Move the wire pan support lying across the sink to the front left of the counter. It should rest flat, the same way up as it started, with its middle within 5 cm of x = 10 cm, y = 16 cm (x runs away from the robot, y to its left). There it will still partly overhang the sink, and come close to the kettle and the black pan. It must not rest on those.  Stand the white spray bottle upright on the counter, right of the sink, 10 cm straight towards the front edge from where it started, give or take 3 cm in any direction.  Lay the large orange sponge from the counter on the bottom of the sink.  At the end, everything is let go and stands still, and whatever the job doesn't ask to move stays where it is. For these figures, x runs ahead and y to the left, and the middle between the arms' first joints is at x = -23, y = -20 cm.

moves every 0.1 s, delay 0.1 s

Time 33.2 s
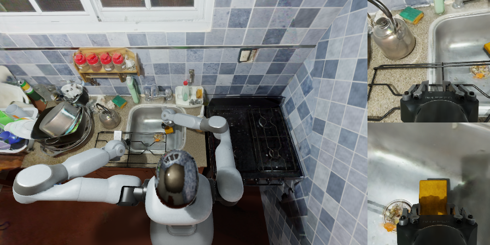C562 R472845421488597521593503537055e554740366 L407795375487582556599515501031e368675277

R502510501
R502510499
R501510500
R501510499
R500510498e499506498
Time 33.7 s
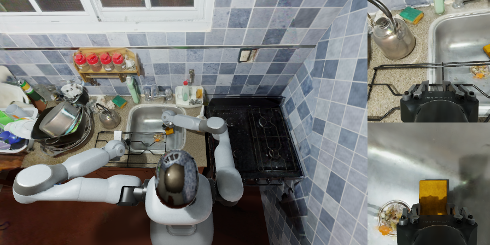C562 R472850421489597521593502537055e553742366 L407795375487582556599515501031e368675277

R500508499
R500507498499501501526e500504499
R501504499500501501526
R502502500500501500520
R501500500500500500506
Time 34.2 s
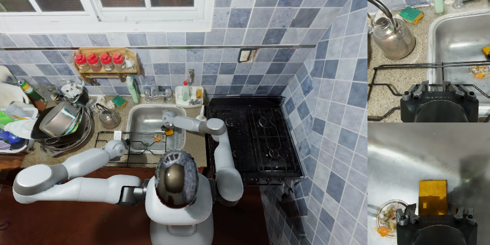C562 R472853421488597521593503537076e553744365 L407795375487582556599515501031e368675277

R502501501
R502501501
R502501501
R502500501
R502500501
hold
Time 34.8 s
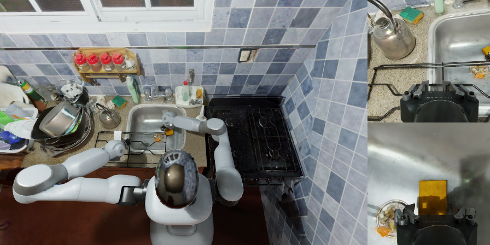C562 R472853421488597521593503537079e553744365 L407795375487582556599515501031e368675277

R500480499
R500459497
R497445499
R496445497
R498447496
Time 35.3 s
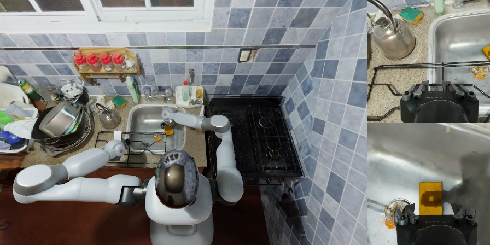C562 R473838420489597521593503536079e557737367 L407795375487582556599515501031e368675277

R499447495502499501500
R500447495504499501500
R501447494505499502500
R501447493505499502500e520480498
R502447493505500502500e519480497
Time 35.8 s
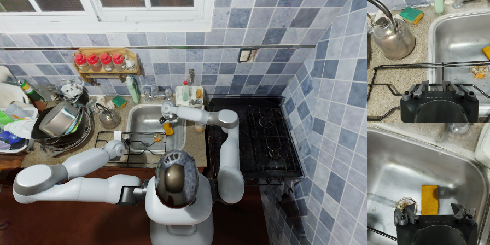C562 R474812418488596526593502536079e565724368 L407795375487582556599515501031e368675277

R498468494503499502500
R498488498
hold
hold
hold
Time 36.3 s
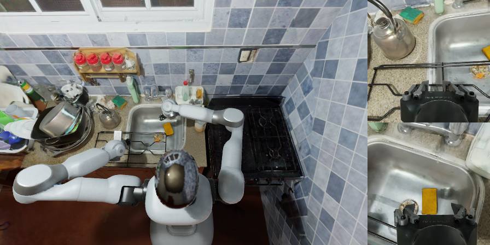C562 R475801417486595529593503537079e569719367 L407795375487582556599515501031e368675277

hold
hold
hold
hold
hold
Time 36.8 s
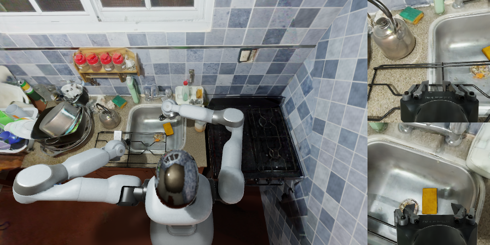C562 R475802417486595529593503537079e569720367 L407795375487582556599515501031e368675277

hold
hold
hold
hold
hold
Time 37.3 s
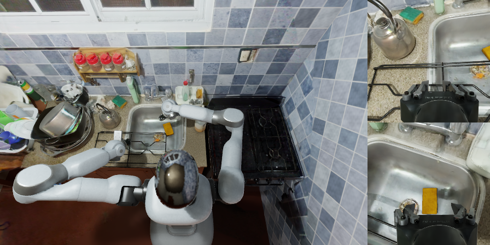C562 R475802417486595529593503537079e569720367 L407795375487582556599515501031e368675277

done
